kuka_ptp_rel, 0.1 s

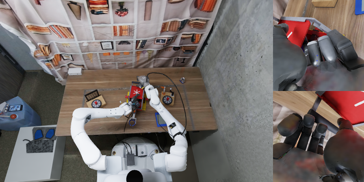R joints -18 -23 -41 -89 -52 -22 34, 723 -41 183, 27 22 -94, -96 18 -23, 36, tips -52 -135 240, -49 -183 239, -11 -127 173, 11 -126 167, 23 -134 140. L joints -28 36 113 -113 -153 -32 44, 594 -48 163, 57 -82 -4, -7 0 -100, 33, tips -74 143 220, -72 186 221, -32 149 128, -13 151 125, 2 165 111. Camera -94 9 1419, 51 -2 -86, -4 -100 0

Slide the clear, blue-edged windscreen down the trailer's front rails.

R: PTP_REL {A1 0.05, A2 -0.18, A3 0.19, A4 -0.44, A5 -0.02, A6 -0.11, A7 0.19}
R: GRIP(39.6)
L: PTP_REL {A1 -0.04, A2 0.35, A3 0.15, A4 -0.37, A5 0.10, A6 -0.06, A7 0.02}
L: GRIP(36.0)
